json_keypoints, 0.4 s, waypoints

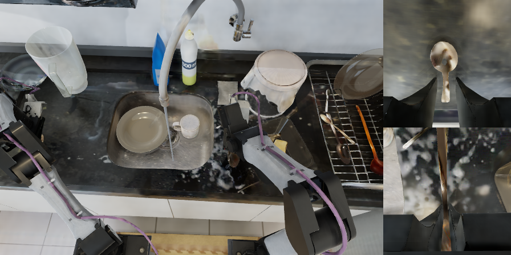R 345 -135 61, 57 -11 -81, -6 -99 9, 7. L 316 567 15, -1 0 -100, 0 -100 0, 24. Camera -32 0 849, 48 1 -88, 4 -100 1
{"right": {"points": [276.4, -121.6, 158.5, 345.5, -121.5, 59.5, 343.8, -148.4, 62.0]}, "left": {"points": [317.0, 567.2, 135.0, 316.3, 544.5, 15.1, 316.4, 588.8, 14.9]}}

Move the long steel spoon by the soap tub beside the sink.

{"right": {"points": [241.1, -104.9, 162.0, 305.0, -77.1, 63.8, 314.1, -94.7, 66.8]}, "left": {"points": [317.1, 567.1, 135.1, 316.3, 544.3, 15.2, 316.4, 589.3, 15.0]}}
